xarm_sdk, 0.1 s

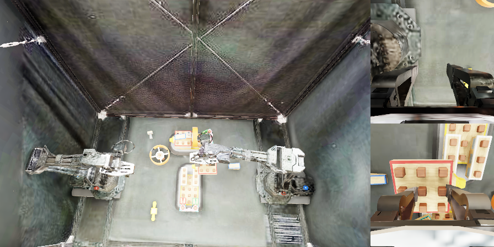R 68 -67 178, -2 -2 -100, -3 100 -2, 45. L -2 334 200, 0 -1 -100, 0 -100 1, 45. Camera -219 19 1228, 44 2 -90, 3 -100 0
right.set_servo_cartesian([67.9, -66.8, 178.0, -178.9, -1.1, -178.1])
right.set_gripper_position(721)
left.set_servo_cartesian([-1.6, 333.8, 200.2, 179.5, 0.1, -0.2])
left.set_gripper_position(729)

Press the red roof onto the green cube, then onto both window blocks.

right.set_servo_cartesian([63.5, -53.3, 184.8, -180.0, -0.2, -188.6])
right.set_gripper_position(0)
left.set_servo_cartesian([-1.6, 333.8, 200.2, 179.4, 0.1, -0.2])
left.set_gripper_position(737)
